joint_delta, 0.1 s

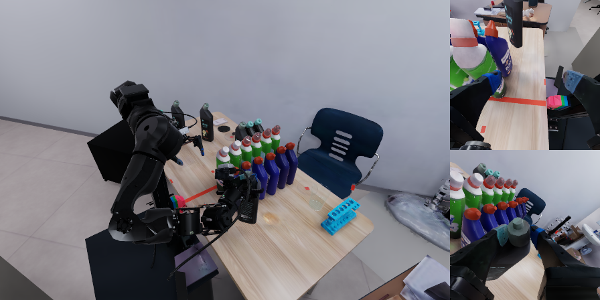R joints -56 38 38 110 8 23 35, 231 -255 289, 90 43 -8, 41 -76 51, 31. L joints -23 -68 71 115 -30 -26 -11, 155 14 210, 7 -93 -35, -100 -8 0, 93. Camera -120 -639 784, 44 66 -60, 83 -55 0

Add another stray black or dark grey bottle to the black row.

R486537491482477539573469 L500500500500500500500501
